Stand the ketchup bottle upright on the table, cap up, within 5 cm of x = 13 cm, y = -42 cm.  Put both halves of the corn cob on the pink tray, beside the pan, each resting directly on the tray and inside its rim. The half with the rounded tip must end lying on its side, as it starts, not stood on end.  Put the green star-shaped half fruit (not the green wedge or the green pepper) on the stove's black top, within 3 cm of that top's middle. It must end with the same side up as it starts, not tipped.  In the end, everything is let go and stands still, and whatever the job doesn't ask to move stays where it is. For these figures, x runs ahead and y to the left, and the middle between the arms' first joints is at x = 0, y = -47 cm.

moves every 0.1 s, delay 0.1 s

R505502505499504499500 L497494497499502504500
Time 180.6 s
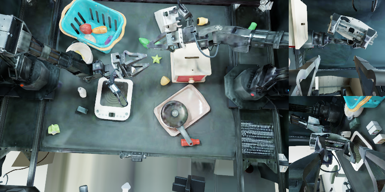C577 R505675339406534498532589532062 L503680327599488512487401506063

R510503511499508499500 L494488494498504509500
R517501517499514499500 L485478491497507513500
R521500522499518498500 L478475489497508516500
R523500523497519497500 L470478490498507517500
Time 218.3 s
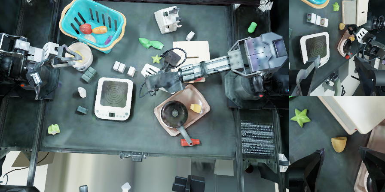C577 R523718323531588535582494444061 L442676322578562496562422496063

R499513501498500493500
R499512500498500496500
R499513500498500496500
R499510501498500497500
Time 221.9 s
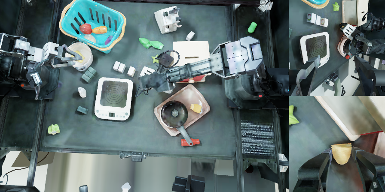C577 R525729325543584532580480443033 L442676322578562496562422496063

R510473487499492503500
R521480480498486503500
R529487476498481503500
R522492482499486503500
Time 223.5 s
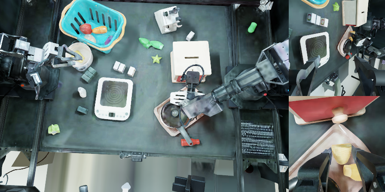C577 R551725309521586547598481491033 L442676322578562496562422496063

R502506498
R501507498
R501509498
R501510498
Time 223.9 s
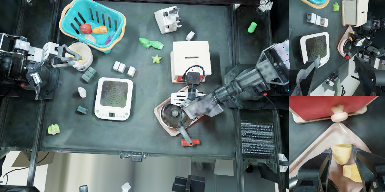C577 R551727308519587546598483491033 L442676322578562496562422496063

R502507498
R502504499
R502503499
R502503499
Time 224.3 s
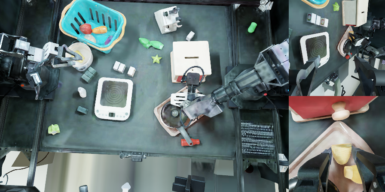C577 R551728308519587546598483491033 L442676322578562496562422496063

R502502498
R502502498
R502502498
R502502498
R502502499
R502501499
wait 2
R501501500500499500517
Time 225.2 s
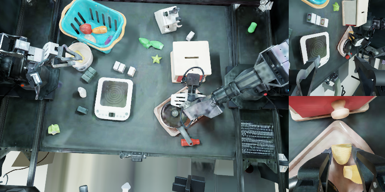C577 R551729308519586546598483492033 L442676322578562496562422496063

R501501500500499500517
R500501500500500500511
hold
hold
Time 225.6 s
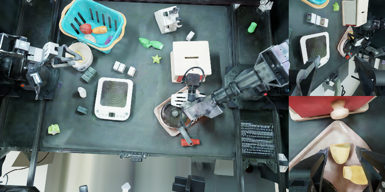C577 R552729308519586547598483492049 L442676322578562496562422496063

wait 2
R499490498
R498479497
R493464498499503502512
R488453500498507504512
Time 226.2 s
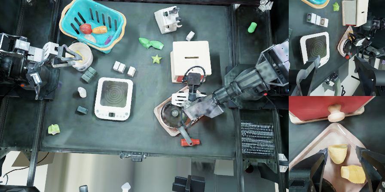C577 R552725308521586548598482490052 L442676322578562496562422496063

R483446507497512506507
R480444515497515507500
R474449524497517507500
R470454529497518507500
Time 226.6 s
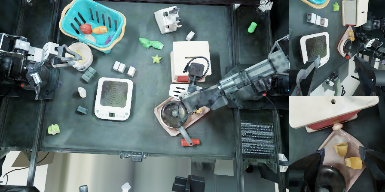C577 R547709311523587543596487477061 L442676322578562496562422496063

R468468532497518507500
R469478531498516507500
R471486528498513505500
R471492527498513505500
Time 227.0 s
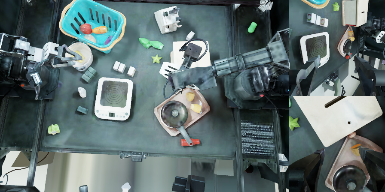C577 R538699322525590536590492457061 L442676322578562496562422496063

R470496530498514505500
R471498529499513504500
R471501529499513504500
R470505529499514505500
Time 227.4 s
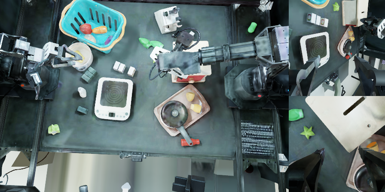C577 R529699332527591531582495443061 L442676322578562496562422496063

R471506528499514505500
R473513527499514505500
R475520524499513504500
R477521522499512504500
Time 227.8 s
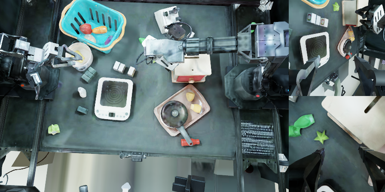C577 R521704341529592525571496430061 L442676322578562496562422496063

R481521519499510504500
R484519515500509504500
R487517512500507504500
R488513510500506504500
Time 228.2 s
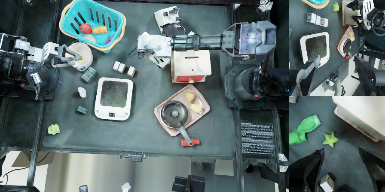C577 R516713346531593521562497422061 L442676322578562496562422496063

R490507508500504504500
R492505506500503503500
R494504505500502503500
R494503505500502503500
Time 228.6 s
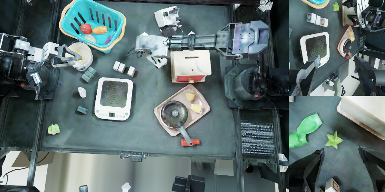C577 R515718348531593520559498419061 L442676322578562496562422496063

R495503505500502503500
R497504505
R497504504
R498503504499502501500
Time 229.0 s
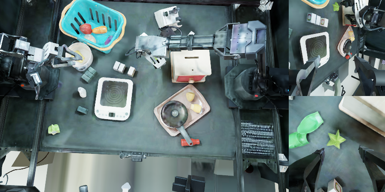C577 R514721348530593520558499419061 L442676322578562496562422496063

R500501503
R499498504
R499497503
R498496503
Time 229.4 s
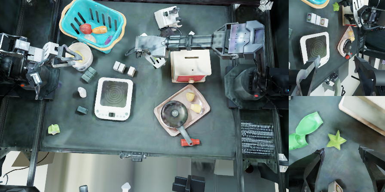C577 R514722349531593519557498418061 L442676322578562496562422496063

R498496503
R498496503
R498496503
R498495503
R499496502
R498496501
R498496501
R498496501
R498496500
R498496500
R498496500
R498496500
R498496500
R498497501
R498497501
R499497500
R499496500
R499497501
R499497500
R499498501
R499498500
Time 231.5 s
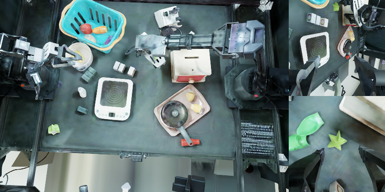C577 R514722349530593518557498418061 L442676322578562496562422496063

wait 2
R500507504
R501514507
R502515507
R506519504500502498500
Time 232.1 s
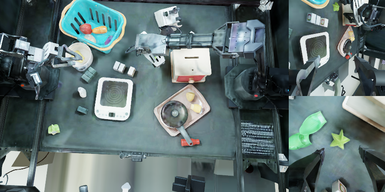C577 R513722350528594519556500417061 L442676322578562496562422496063

R507520501500504498500
R507519500500504497500
R507518499499507497500
R508518499499510497500
